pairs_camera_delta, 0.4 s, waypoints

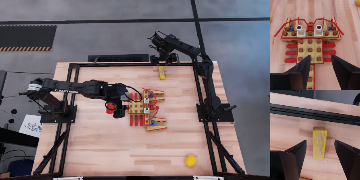R 191 -179 1131, 0 42 91, 99 -12 6, 48. L -38 81 876, 60 34 72, 0 90 -43, 36. Camera 1024, 0 -42 -91

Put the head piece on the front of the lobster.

R: position x=+0 y=+0 z=+0 grip=+1 | L: position x=-100 y=-18 z=-35 rotation rx=-0.1 ry=+18.2 rz=-8.5 grip=+1
